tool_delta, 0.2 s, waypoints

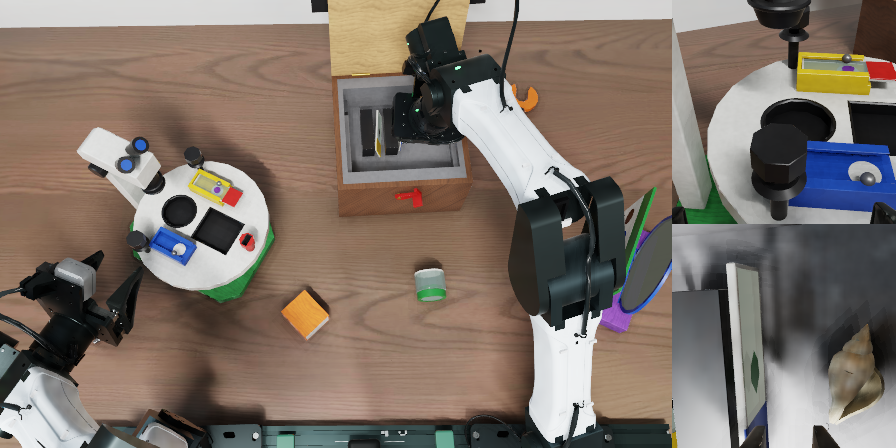R 103 817 462, -18 94 28, 98 18 0, 15. L -310 738 214, 36 26 90, 93 -1 -37, 60. Camera 914, -2 94 35, 100 2 0

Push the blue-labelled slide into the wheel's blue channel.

R516485494510504498499 L500500500500500500499
